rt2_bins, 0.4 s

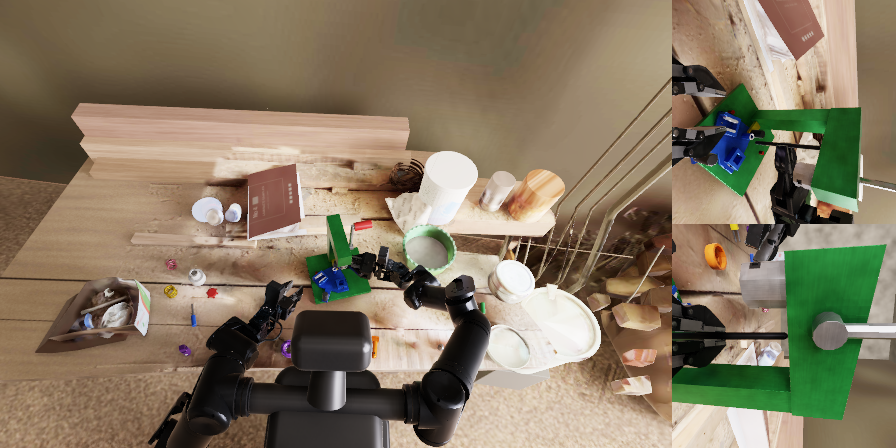R 505 -25 136, 25 97 -4, 97 -25 2, 8. L 381 128 150, 82 -40 -42, -44 -90 -1, 32. Camera -110 -7 1276, 56 0 -83, 4 -100 2

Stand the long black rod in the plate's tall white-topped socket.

0 129 134 129 135 128 126 255 128 128 128 128 128 128 176
